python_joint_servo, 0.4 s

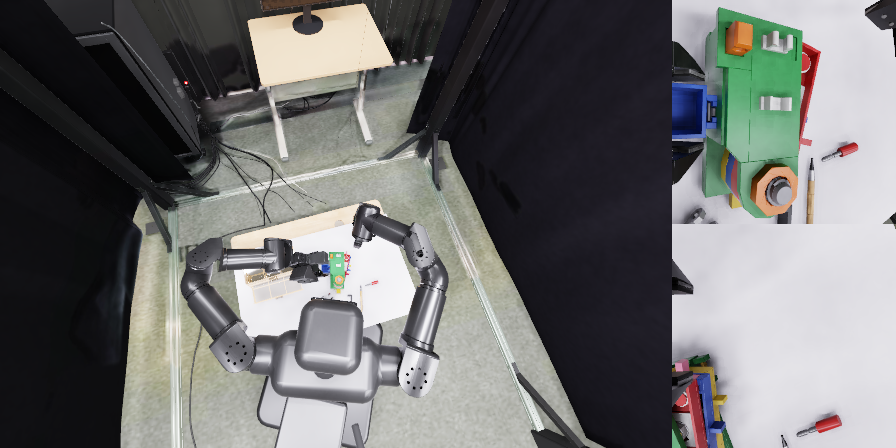R joints -100 -16 120 -79 115 -54 -50, 472 -95 136, -20 9 -98, -96 17 21, 56. L joints -87 50 -121 -120 63 26 -9, 342 47 74, 5 -61 -79, -100 -9 0, 48. Camera 66 -6 1294, 38 2 -92, 8 -100 2
right.servo_j([-1.746, -0.276, 2.103, -1.383, 2.004, -0.948, -0.872])
right.gripper.move(0.056)
left.servo_j([-1.511, 0.864, -2.107, -2.096, 1.102, 0.449, -0.165])
left.gripper.move(0.048)

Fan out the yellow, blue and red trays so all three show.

left.servo_j([-1.572, 0.924, -2.104, -2.156, 1.114, 0.481, -0.195])
